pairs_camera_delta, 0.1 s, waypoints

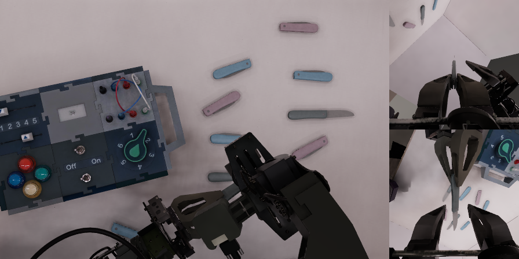R 87 84 634, -13 6 99, -54 -84 -2, 46. L 39 116 648, 84 -53 14, -28 -64 -72, 8. Camera 844, 11 -9 -99

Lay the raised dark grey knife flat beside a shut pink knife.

R: position x=-9 y=+9 z=+8 rotation rx=-1.8 ry=+1.3 rz=+0.0 grip=+1 | L: position x=+0 y=+0 z=-1 rotation rx=+15.4 ry=-9.5 rz=+2.6 grip=-8
